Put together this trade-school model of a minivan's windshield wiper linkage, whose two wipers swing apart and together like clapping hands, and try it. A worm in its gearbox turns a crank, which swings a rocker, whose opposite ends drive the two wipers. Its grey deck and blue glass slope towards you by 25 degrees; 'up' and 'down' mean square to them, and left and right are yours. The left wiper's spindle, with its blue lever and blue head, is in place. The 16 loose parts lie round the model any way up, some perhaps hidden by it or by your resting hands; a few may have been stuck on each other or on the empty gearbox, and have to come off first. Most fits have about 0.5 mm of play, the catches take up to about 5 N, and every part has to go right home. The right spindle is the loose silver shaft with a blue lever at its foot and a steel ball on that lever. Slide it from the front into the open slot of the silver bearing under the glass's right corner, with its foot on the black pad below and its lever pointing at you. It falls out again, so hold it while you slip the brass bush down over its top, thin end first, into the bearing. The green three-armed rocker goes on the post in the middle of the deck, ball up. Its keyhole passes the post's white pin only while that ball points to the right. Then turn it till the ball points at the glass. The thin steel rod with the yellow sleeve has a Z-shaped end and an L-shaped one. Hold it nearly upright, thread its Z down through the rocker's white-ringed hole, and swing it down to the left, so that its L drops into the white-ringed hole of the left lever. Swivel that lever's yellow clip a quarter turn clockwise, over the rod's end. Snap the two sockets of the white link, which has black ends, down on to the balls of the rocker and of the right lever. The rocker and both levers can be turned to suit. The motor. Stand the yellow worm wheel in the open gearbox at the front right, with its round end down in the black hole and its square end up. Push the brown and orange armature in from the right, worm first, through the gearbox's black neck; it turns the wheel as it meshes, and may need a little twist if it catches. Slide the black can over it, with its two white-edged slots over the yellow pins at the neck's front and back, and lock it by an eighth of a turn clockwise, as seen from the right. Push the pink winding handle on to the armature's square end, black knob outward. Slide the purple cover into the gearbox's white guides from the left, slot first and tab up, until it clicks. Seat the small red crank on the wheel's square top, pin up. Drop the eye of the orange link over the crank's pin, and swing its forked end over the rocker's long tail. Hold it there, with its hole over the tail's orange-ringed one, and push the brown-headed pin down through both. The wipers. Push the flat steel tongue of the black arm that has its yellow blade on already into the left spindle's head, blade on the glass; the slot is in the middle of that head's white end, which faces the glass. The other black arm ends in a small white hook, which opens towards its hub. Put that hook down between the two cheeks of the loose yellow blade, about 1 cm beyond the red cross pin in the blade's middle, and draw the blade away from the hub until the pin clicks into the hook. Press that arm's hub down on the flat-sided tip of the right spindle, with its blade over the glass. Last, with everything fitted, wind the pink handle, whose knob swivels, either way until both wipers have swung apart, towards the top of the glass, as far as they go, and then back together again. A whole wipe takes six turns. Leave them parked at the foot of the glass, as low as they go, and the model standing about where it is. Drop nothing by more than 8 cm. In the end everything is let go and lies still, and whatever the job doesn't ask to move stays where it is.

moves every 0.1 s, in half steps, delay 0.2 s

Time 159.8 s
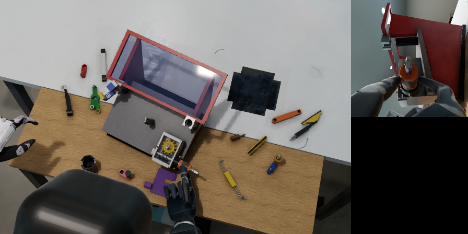C566 R504810353487466593514593535022e524819250 L413775363565568535518442579036e338729304

R496500499
hold
hold
R498500501500498500523
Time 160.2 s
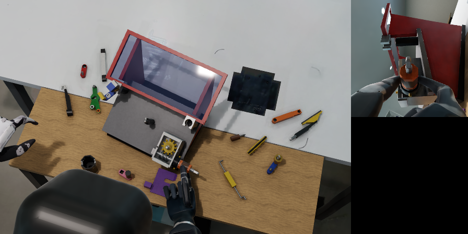C566 R504810353487467593514593535022e523819250 L413775363565568535518442579036e338729304

R498500501500498500523
R498500501500498500513
R504500501
R504500501
hold
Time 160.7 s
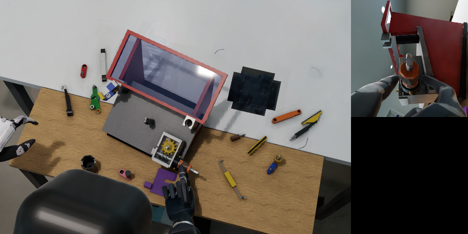C566 R503810353486466593513593535034e523819250 L413775363565568535518442579036e338729304

hold
R504500492
R506500485
R504502488
R506504487
R506504485
R507504483
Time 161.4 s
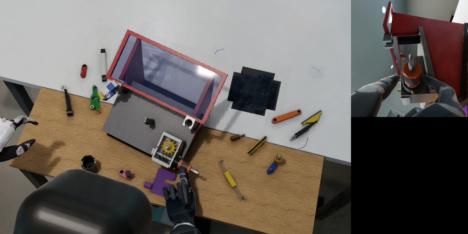C566 R503809352486466593513592536034e523819249 L413775363565568535518442579036e338729304

R507504483
R506502485e491500480
R503502490e489500487
R502504495
